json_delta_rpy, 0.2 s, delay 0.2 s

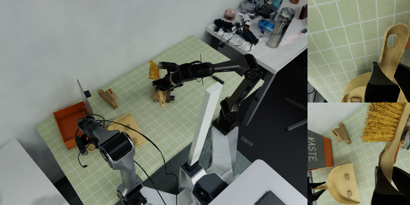R 257 -77 244, 55 13 -83, -36 -86 -37, 22. L 271 266 88, 6 -16 -98, 98 -18 9, 28. Camera -321 443 1147, 47 -39 -79, -64 -77 0

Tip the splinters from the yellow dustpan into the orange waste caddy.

{"right": {"position": {"x": 0.6, "y": -10.0, "z": -1.7}, "rotation": {"roll": 0.8, "pitch": 0.3, "yaw": -1.8}, "grip": 0.11}, "left": {"position": {"x": -2.4, "y": -16.6, "z": 13.0}, "rotation": {"roll": -2.0, "pitch": -2.6, "yaw": -2.3}, "grip": 0.17}}
